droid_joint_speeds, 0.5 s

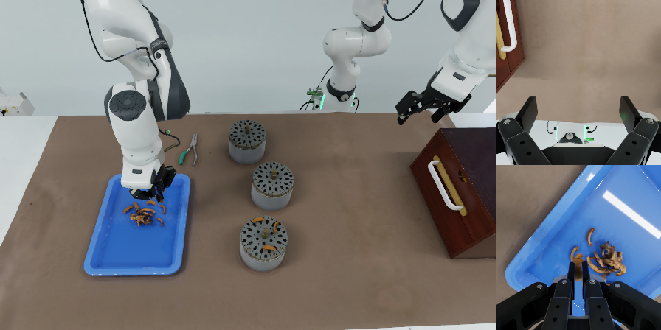R joints 10 12 2 -112 -3 125 -25, 590 -287 121, 2 -3 -100, 64 -77 4, 10. L joints -2 -1 -3 -94 -1 86 -4, 518 393 330, -14 0 -99, 4 -100 0, 88. Camera 1037 -77 865, -59 5 -80, 5 100 3

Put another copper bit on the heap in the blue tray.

[-0.07, 0.28, -0.01, 0.08, 0.00, 0.21, -0.04, 1.00, 0.00, 0.00, 0.00, 0.00, 0.00, 0.00, 0.00, 0.00]
